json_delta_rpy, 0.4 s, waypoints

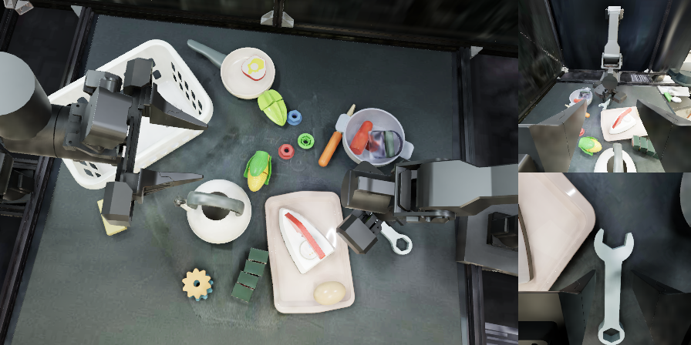R 22 -219 19, 7 9 -99, 76 -65 0, 40. L 16 76 304, 4 -96 -27, -100 -4 0, 59. Camera -115 -6 712, 27 1 -96, 10 -100 2

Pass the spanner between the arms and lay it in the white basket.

{"right": {"position": {"x": -0.1, "y": 0.4, "z": -2.7}, "grip": 0.00}, "left": {"position": {"x": -12.5, "y": -15.1, "z": 3.6}, "rotation": {"roll": -9.0, "pitch": -0.3, "yaw": -1.9}}}
